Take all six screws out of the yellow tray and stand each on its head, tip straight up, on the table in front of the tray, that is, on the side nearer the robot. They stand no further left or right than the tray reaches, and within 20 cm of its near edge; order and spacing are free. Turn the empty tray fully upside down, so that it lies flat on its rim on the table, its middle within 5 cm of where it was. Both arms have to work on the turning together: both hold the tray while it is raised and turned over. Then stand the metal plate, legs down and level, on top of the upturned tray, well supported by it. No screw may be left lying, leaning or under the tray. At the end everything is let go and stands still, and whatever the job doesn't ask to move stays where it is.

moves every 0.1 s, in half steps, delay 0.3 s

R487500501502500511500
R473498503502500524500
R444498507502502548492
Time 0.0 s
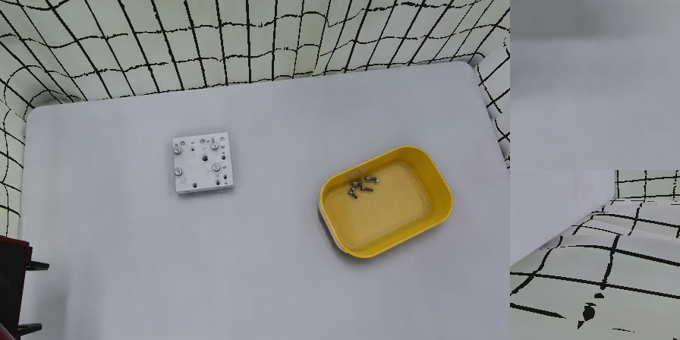C573 R634652238493535593504407535078e694609138 L417654244500600500496500600077e453623203

R419496511502502569492
R406492512494502579490
R403490513485502582492
R407488510476502583484
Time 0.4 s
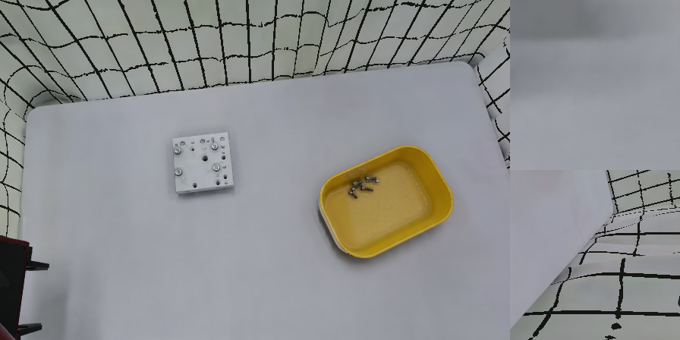C573 R622651239482529594537413534071e690614138 L417654244500600500496500600077e453623203

R411486510472500581486
R424486508472498577495
R436488506472498571500
R458492504480500548500e471522487
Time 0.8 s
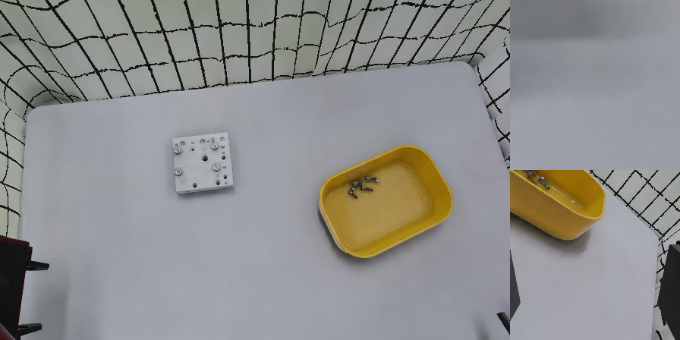C573 R604650241467529590575451544054e684623139 L417654244500600500496500600077e453623203

R475494504489500530500e474516484
R489498502494500515500
hold
hold
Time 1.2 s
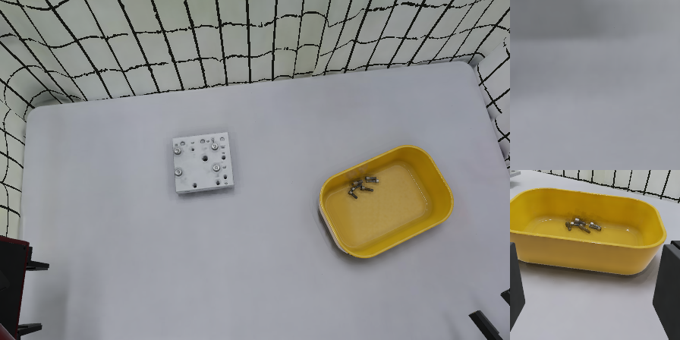C573 R592648242452526584587499550052e678628139 L417654244500600500496500600077e453623203

hold
R495506509493504508500
R489514517486510516500
R475526538469520531500
R461536554455530545500
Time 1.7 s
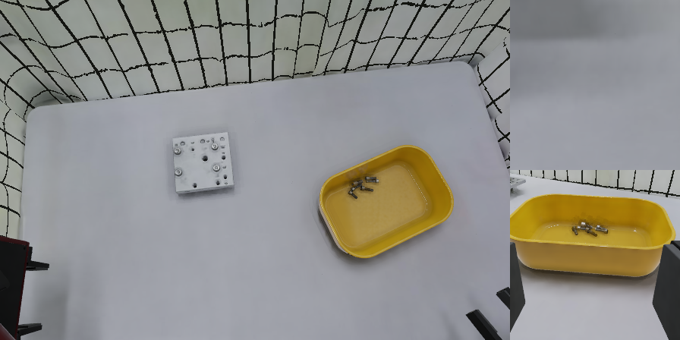C573 R592648242453527584588503548052e675631140 L417654244500600500496500600077e453623203

R449530558450534554493
R444528558444538558492
R442518553439538554493
R442510547436538551495
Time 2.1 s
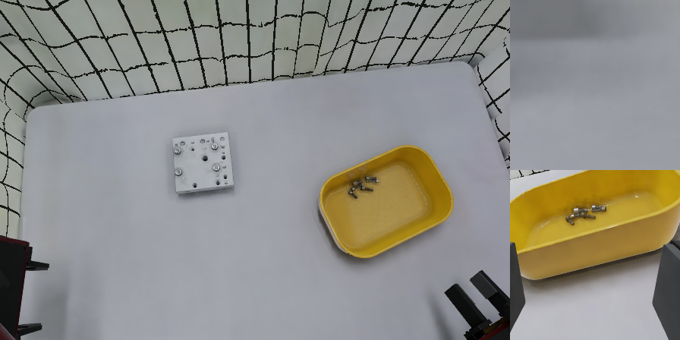C573 R586657252461541583588542522048e662640149 L417654244500600500496500600077e453623203

R452500538437536538488
R460494532436532528489
R470488529443532515500e377482612
R480488527445530503500e387466610
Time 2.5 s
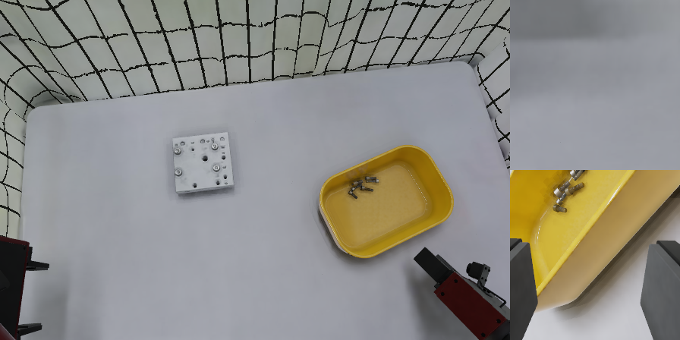C573 R577663261466566567568566468035e638647167 L417654244500600500496500600077e453623203

R485492522449530498500
R494490523454530492500
R499494519460526487500
R501494520465524485500
